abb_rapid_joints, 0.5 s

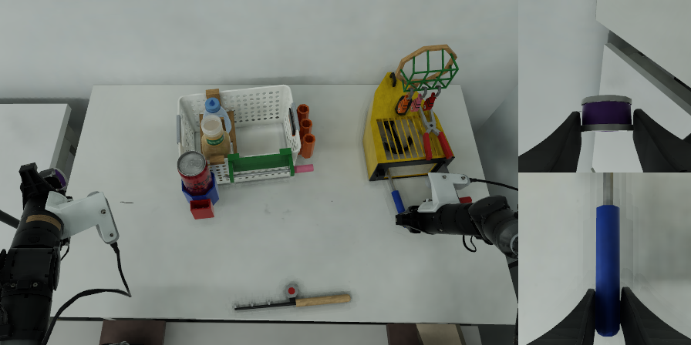R joints -14 94 -38 48 33 -58, 294 -278 38, 31 32 -90, 13 -95 -29, 16. L joints 9 51 -40 22 30 68, 273 383 257, 78 34 -53, -54 -9 -84, 36. Camera 3 14 854, 44 3 -90, 2 -100 -3
T_ROB_R: MoveAbsJ [-13.7,94.4,-37.9,47.5,33.0,-58.1], vmax, fine, tool0;
T_ROB_R: g_MoveTo 15.5;
T_ROB_L: MoveAbsJ [8.6,51.0,-40.1,22.0,30.1,67.8], vmax, fine, tool0;
T_ROB_L: g_MoveTo 35.7;

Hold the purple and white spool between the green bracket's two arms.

T_ROB_R: MoveAbsJ [-13.7,94.8,-37.9,47.3,33.1,-57.1], vmax, fine, tool0;
T_ROB_R: g_MoveTo 0.4;
T_ROB_L: g_MoveTo 24.5;
